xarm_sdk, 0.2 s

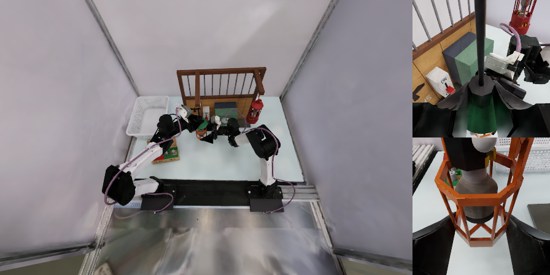R 321 55 140, -2 100 1, 100 2 -3, 64. L 319 60 301, 58 -81 0, -81 -58 0, 30. Camera -180 7 961, 50 2 -86, 1 -100 -2
right.set_servo_cartesian([320.9, 54.7, 140.2, -64.1, -88.4, -25.0])
right.set_gripper_position(642)
left.set_servo_cartesian([319.1, 60.0, 301.0, -39.6, -89.8, 165.2])
left.set_gripper_position(301)

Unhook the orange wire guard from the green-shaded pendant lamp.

right.set_servo_cartesian([319.9, 54.6, 120.2, 2.7, -88.8, -91.3])
right.set_gripper_position(235)
left.set_servo_cartesian([318.9, 59.9, 301.0, -26.3, -89.8, 151.8])
left.set_gripper_position(0)
